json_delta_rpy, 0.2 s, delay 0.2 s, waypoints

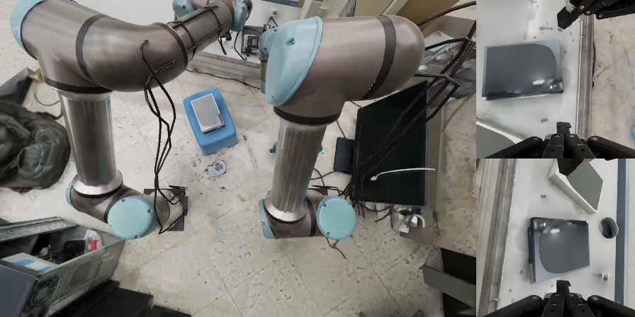R 715 -121 93, 65 -1 -76, 76 -10 65, 0. L 743 32 94, -1 -24 -97, -99 14 -3, 1. Camera 78 -10 838, 16 0 -99, 0 -100 0

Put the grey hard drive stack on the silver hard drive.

{"right": {"position": {"x": 71.5, "y": -33.3, "z": -18.8}, "rotation": {"roll": -0.4, "pitch": 0.4, "yaw": 4.5}}, "left": {"position": {"x": 57.8, "y": -35.3, "z": -20.9}, "rotation": {"roll": 0.4, "pitch": 1.6, "yaw": 5.2}, "grip": 0.00}}
